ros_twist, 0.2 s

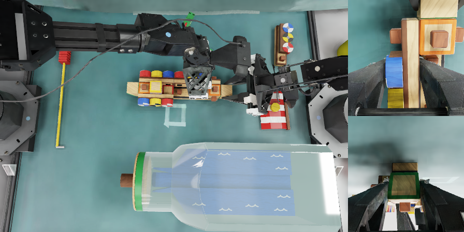R 77 -149 42, 2 71 -70, -100 2 -1, 30. L 110 -79 41, -2 -26 -96, -100 4 1, 29. Camera -126 4 667, 21 -1 -98, 1 -100 1

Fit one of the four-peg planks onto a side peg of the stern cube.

right_twist: {linear: {x: 0.000, y: 0.000, z: 0.000}, angular: {x: 0.00, y: 0.00, z: 0.00}}
right_gripper: {position: 0.000}
left_twist: {linear: {x: 0.000, y: 0.001, z: 0.002}, angular: {x: 0.00, y: 0.00, z: 0.00}}
left_gripper: {position: 0.000}
